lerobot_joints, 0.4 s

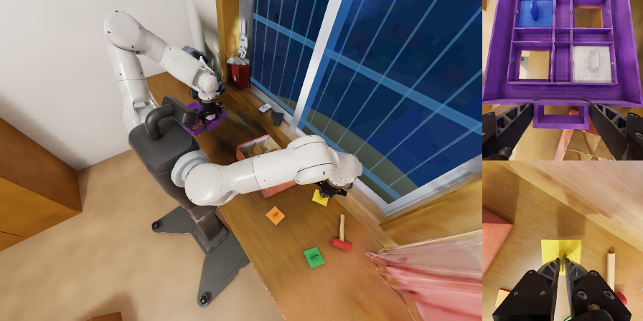R joints 29 -53 -92 -66 111 36 34, 434 -468 84, 0 -1 -100, 28 -96 1, 7. L joints -72 -66 79 -124 106 -22 43, 302 201 224, 0 1 -100, 100 0 0, 76. Camera -110 -435 913, 41 40 -82, 70 -71 0
{"right_j1.pos": 28.6, "right_j2.pos": -53.0, "right_j3.pos": -91.7, "right_j4.pos": -65.6, "right_j5.pos": 110.7, "right_j6.pos": 36.2, "right_j7.pos": 33.7, "right_grip.pos": 9, "left_j1.pos": -72.3, "left_j2.pos": -65.6, "left_j3.pos": 79.4, "left_j4.pos": -124.2, "left_j5.pos": 106.1, "left_j6.pos": -22.3, "left_j7.pos": 43.3, "left_grip.pos": 92}

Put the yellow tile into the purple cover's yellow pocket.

{"right_j1.pos": 30.4, "right_j2.pos": -53.1, "right_j3.pos": -92.2, "right_j4.pos": -66.4, "right_j5.pos": 110.2, "right_j6.pos": 36.8, "right_j7.pos": 34.3, "right_grip.pos": 0, "left_j1.pos": -72.3, "left_j2.pos": -65.6, "left_j3.pos": 79.4, "left_j4.pos": -124.2, "left_j5.pos": 106.1, "left_j6.pos": -22.3, "left_j7.pos": 43.3, "left_grip.pos": 44}
